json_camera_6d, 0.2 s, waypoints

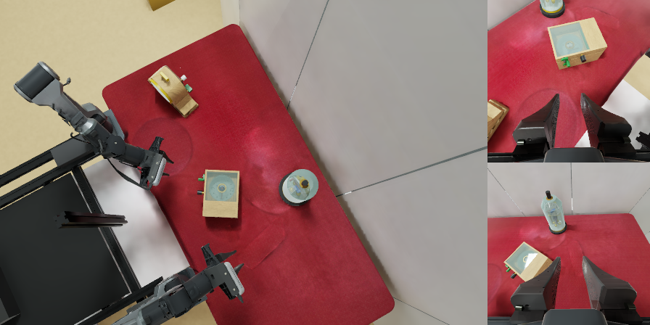R -22 284 1108, 64 -28 72, 50 86 -11, 36. L -254 18 1270, 57 29 77, -28 95 -15, 36. Camera 1397, 0 -16 -99
{"right": {"position": [-0.022, 0.284, 1.108], "rotation": [0.581, -0.431, -0.690, 0.502, 0.857, -0.113], "gripper": 0.036}, "left": {"position": [-0.254, 0.018, 1.270], "rotation": [0.773, 0.129, -0.621, -0.282, 0.947, -0.154], "gripper": 0.036}}

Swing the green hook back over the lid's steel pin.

{"right": {"position": [-0.022, 0.284, 1.108], "rotation": [0.582, -0.432, -0.689, 0.502, 0.857, -0.114], "gripper": 0.037}, "left": {"position": [-0.258, 0.024, 1.266], "rotation": [0.740, 0.165, -0.652, -0.331, 0.933, -0.140], "gripper": 0.037}}
